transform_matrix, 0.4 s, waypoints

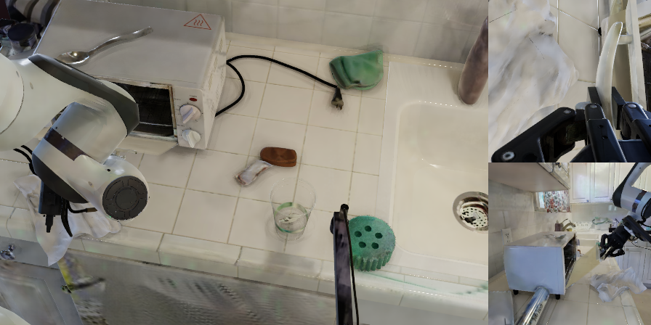R 450 73 116, 54 58 -62, 71 8 69, 14. Camera -229 -458 1151, 58 18 -79, 30 -95 0
matrix: -0.449 0.715 0.536 0.450 0.814 0.080 0.575 0.073 0.368 0.695 -0.618 0.116; gripper: 0.014

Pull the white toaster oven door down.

matrix: -0.555 0.459 0.694 0.424 0.799 0.061 0.598 0.068 0.233 0.886 -0.401 0.062; gripper: 0.000
